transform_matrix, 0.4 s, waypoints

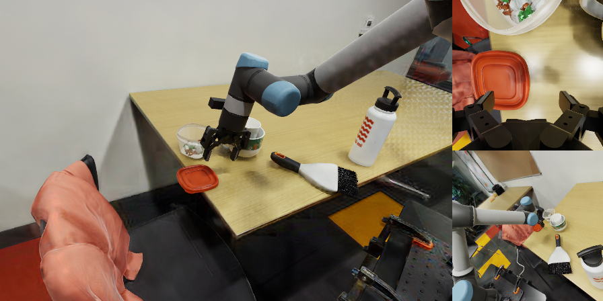R 661 -18 65, 8 18 -98, -37 -91 -19, 85. Camera 254 526 530, 49 -68 -54, -75 -64 13
matrix: 0.925 -0.372 0.078 0.661 -0.380 -0.908 0.176 -0.018 0.005 -0.192 -0.981 0.065; gripper: 0.085

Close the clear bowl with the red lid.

matrix: 0.925 -0.372 0.075 0.661 -0.380 -0.908 0.177 -0.020 0.002 -0.192 -0.981 0.063
